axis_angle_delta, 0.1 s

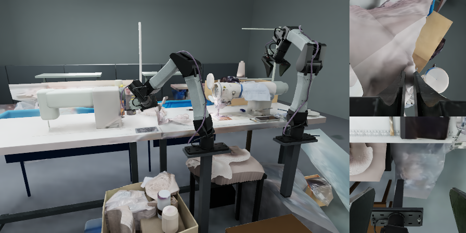R 275 -294 318, 49 0 -87, 2 -100 1, 87. L 402 413 140, 83 -31 -46, 52 12 85, 9. Camera -827 626 438, 92 -25 -29, -26 -97 0

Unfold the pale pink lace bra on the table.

right position: 0.0 0.0 0.0
left position: 0.4 2.9 -1.4; rotation: -0.11 -0.86 -0.50 4.0; gripper: 0.0
